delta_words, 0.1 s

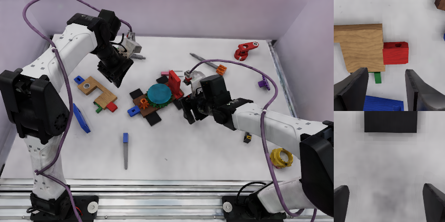R 119 652 338, -39 76 53, 82 2 58, 64. L -174 588 425, 17 97 14, 76 -4 -64, 34. Camera 704, 3 89 46, 100 -3 0

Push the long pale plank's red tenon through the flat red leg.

R left 17 down 2 away 30 tipaway 4 cw 1 tipleft 2 open 1 L left 38 up 12 away 10 tipnear 1 ccw 15 tipleft 2 close 1
